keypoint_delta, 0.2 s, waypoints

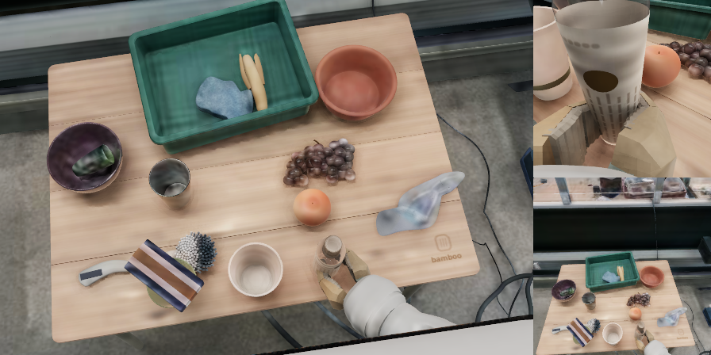R 110 1044 248, -65 43 63, 69 0 72, 47. Camera 1082, 0 93 36, 100 0 0

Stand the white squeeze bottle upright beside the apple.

R500502500473500472527500529
